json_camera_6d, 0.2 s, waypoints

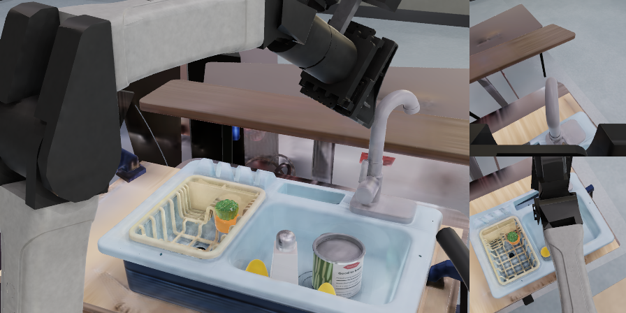R 154 -53 773, 64 23 74, 61 43 -66, 40. Camera 520, 0 -90 -44
{"arm": {"position": [0.154, -0.053, 0.773], "rotation": [0.468, -0.873, -0.134, 0.613, 0.430, -0.663], "gripper": 0.040}}

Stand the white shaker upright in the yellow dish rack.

{"arm": {"position": [0.098, 0.021, 0.745], "rotation": [0.764, -0.630, -0.138, 0.315, 0.552, -0.772], "gripper": 0.048}}
